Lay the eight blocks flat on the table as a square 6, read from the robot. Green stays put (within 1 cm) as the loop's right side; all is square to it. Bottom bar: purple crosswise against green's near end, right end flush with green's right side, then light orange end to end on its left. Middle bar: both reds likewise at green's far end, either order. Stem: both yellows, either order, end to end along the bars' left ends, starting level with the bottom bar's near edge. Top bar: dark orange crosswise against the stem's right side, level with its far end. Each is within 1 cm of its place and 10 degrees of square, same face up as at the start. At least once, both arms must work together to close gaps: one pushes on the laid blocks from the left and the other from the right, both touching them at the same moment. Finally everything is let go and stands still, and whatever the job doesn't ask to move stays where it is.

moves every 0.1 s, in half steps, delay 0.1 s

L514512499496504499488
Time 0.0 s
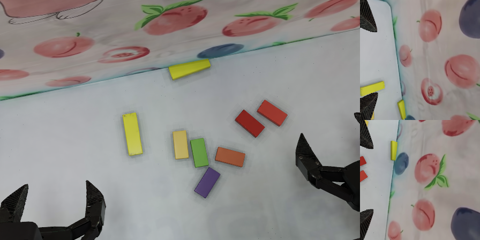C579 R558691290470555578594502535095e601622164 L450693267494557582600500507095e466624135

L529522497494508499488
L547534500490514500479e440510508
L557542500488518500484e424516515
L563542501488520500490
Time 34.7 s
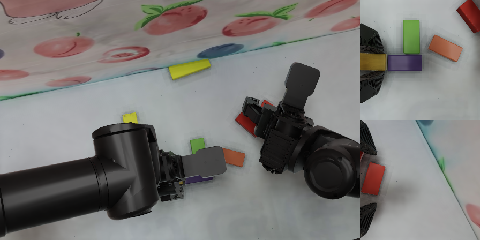C579 R551744305516589543594500466080e608642249 L498751268519598504518500402029e430633242

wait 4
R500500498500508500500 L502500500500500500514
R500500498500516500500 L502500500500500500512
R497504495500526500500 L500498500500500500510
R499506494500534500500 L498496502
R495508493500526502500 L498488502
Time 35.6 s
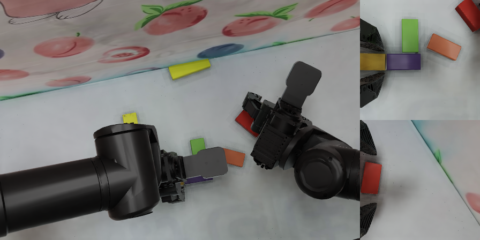C579 R552744306523589540588499452080e605644249 L499751268520598504518500402039e430632242

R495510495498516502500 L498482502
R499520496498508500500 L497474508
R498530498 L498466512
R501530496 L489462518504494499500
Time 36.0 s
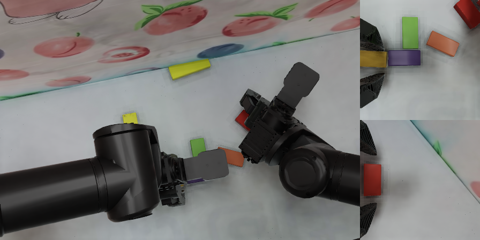C579 R551747306526589537582500443080e599647247 L499748266519598502518499402039e429631242

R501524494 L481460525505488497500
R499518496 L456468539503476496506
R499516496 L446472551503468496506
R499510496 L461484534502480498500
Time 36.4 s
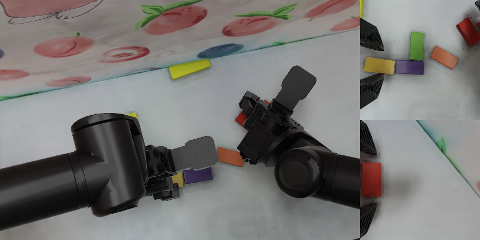C579 R551751306527589537582500443080e597648247 L492740273521597507532500405043e422629239

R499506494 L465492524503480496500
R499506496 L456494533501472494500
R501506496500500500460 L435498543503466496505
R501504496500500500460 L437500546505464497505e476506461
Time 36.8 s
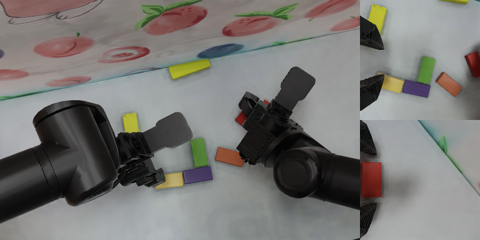C579 R551752306527589537582500443074e596648246 L484739279522597513548500412046e417628234

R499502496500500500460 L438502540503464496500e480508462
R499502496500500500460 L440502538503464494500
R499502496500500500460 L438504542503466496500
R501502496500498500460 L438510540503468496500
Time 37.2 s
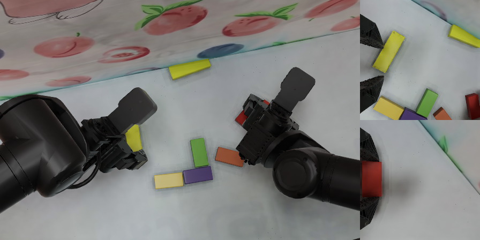C579 R551752306527589537582500442060e596648246 L474739287522596519566500425049e414628229

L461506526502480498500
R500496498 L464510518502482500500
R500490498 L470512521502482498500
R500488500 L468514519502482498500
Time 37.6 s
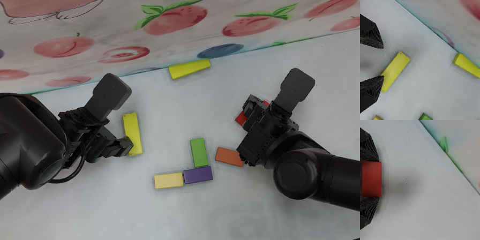C579 R551752305526589537582500443060e597648246 L465741293520595525578500437049e413629226

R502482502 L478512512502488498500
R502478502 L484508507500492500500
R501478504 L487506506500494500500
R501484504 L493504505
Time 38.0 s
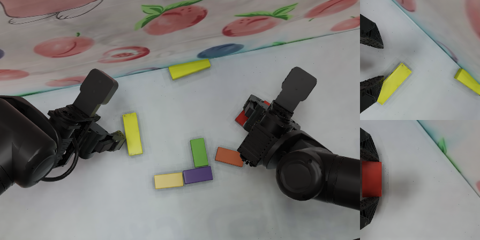C579 R551749304526589537582499443060e598647246 L462742295519594527582500442049e413629225

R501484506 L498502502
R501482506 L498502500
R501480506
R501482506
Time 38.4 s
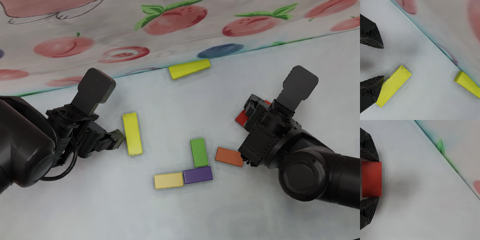C579 R551746304526589537582499443060e600647247 L461743296519594527582500443049e413629225

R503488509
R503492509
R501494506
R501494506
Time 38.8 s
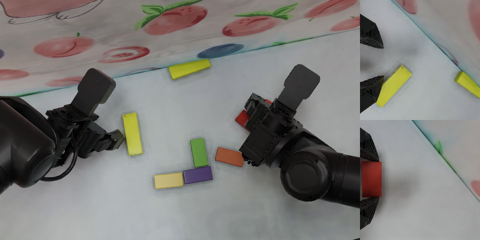C579 R551745304526589537582499443060e601646247 L461743295519594527582500443049e413629225

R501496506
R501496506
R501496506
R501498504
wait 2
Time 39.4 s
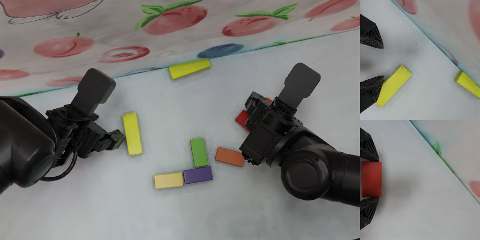C579 R551744305526589537582500443060e601646247 L461743295519594527582500443049e413629225

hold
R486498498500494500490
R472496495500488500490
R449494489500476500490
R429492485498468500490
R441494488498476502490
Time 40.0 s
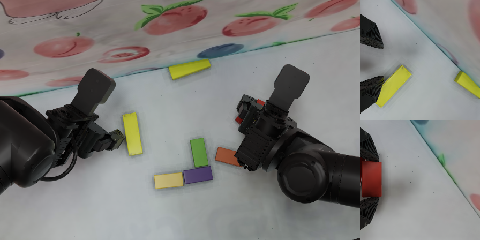C579 R545744304523589540588499453060e600646248 L461743295519594527582500443049e413629225

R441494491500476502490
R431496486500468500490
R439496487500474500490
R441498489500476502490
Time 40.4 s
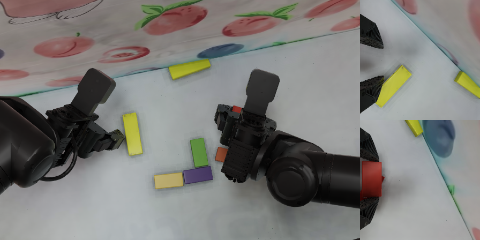C579 R533743302514589543596499471060e597646251 L461743295519594527582500443049e413629225

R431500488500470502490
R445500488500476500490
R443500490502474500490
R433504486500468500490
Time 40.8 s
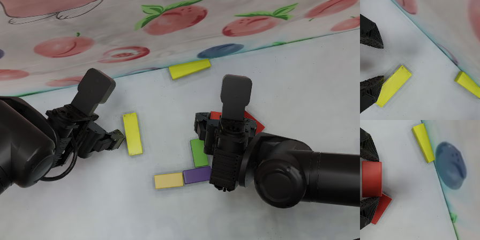C579 R522742300506589545599499489060e593646253 L461743295519594527582500443049e413629225

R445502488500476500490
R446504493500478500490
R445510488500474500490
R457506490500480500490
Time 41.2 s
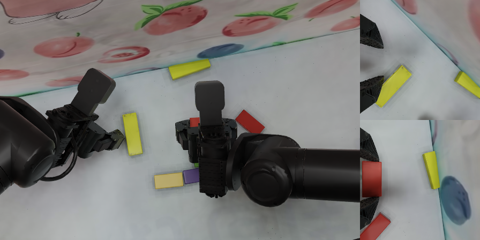C579 R510743297497589546600499507060e588646256 L461743295519594527582500443049e413629225

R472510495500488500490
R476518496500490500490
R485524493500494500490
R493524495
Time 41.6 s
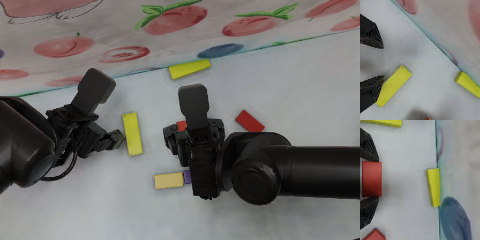C579 R505746297493589546599500516060e584646257 L461743295519594527582500443049e413629225

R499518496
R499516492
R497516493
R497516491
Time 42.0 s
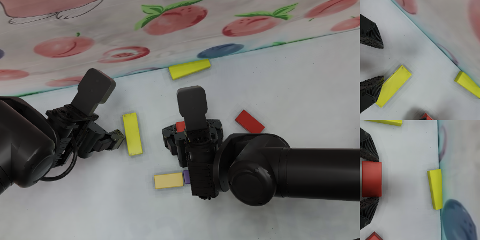C579 R504749297493589546599500516060e582646256 L461743295519594527582500443049e413629225

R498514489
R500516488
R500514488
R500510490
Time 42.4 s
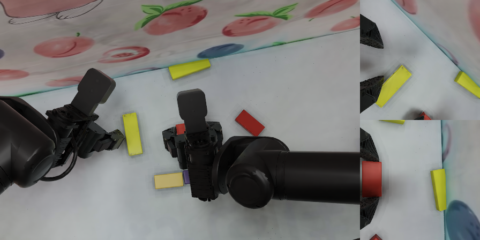C579 R505751296493589546599500516060e581647256 L461743295519594527582500443049e413629225

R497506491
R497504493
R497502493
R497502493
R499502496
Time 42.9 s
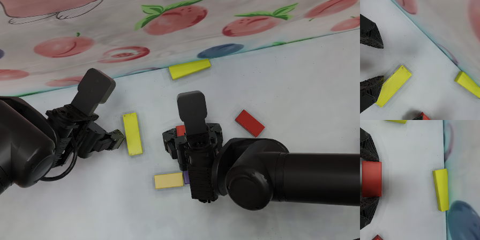C579 R504752296493589546599499516060e581647255 L461743295519594527582500443049e413629225

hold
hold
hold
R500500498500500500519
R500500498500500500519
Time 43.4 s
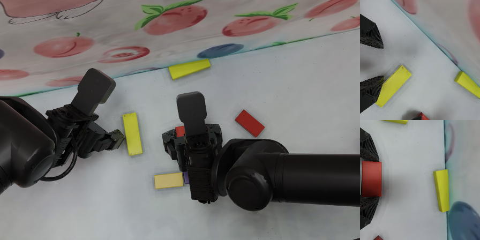C579 R504752295493589545599500517061e581647255 L461743295519594527582500443049e413629225

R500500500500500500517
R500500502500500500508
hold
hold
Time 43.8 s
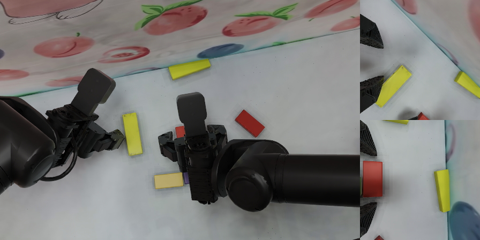C579 R504752295493589545599500517078e581647255 L461743295519594527582500443049e413629225

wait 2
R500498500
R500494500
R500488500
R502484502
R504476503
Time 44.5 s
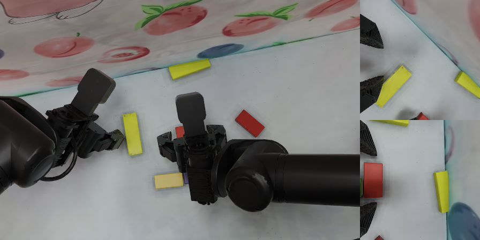C579 R504751295493589545599500517078e582647255 L461743295519594527582500443049e413629225

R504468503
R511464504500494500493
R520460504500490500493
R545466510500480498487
